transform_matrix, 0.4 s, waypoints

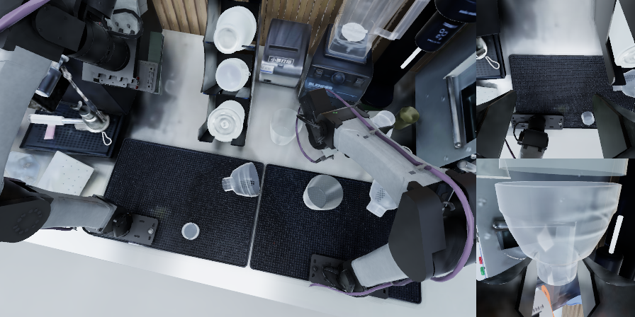R 371 -302 178, 46 -77 -43, 85 53 -5, 43. L 277 249 300, 45 -1 -89, 0 -100 1, 87. Camera 17 -15 740, 31 7 -95, 21 -98 0
right matrix: -0.264 0.845 0.465 0.371 0.341 0.532 -0.775 -0.302 -0.902 -0.046 -0.429 0.178; gripper: 0.043
left matrix: 0.891 0.002 0.454 0.277 0.006 -1.000 -0.007 0.249 0.454 0.009 -0.891 0.300; gripper: 0.087

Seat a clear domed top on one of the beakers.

right matrix: -0.223 0.847 0.483 0.369 0.354 0.532 -0.769 -0.303 -0.908 -0.001 -0.418 0.179; gripper: 0.000
left matrix: 0.891 0.003 0.454 0.277 0.006 -1.000 -0.006 0.249 0.454 0.009 -0.891 0.300
